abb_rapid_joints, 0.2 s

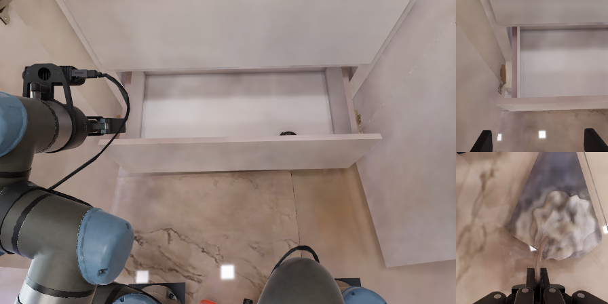R joints 161 -62 156 -173 -97 -185, -29 -17 53, 3 -25 -97, -97 23 -9, 7. L joints 71 -126 111 -101 -81 -17, 373 302 596, 47 -2 -88, -2 -100 1, 88. Camera 67 40 1170, 39 0 -92, -3 -100 -1
T_ROB_R: MoveAbsJ [161.4,-61.7,156.5,-173.0,-97.0,-184.6], vmax, fine, tool0;
T_ROB_R: g_MoveTo 6.7;
T_ROB_L: MoveAbsJ [70.6,-126.0,111.5,-100.8,-81.3,-16.9], vmax, fine, tool0;
T_ROB_L: g_MoveTo 87.6;

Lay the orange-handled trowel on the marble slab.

T_ROB_R: MoveAbsJ [161.5,-58.2,156.3,-176.3,-97.0,-184.5], vmax, fine, tool0;
T_ROB_R: g_MoveTo 0.5;
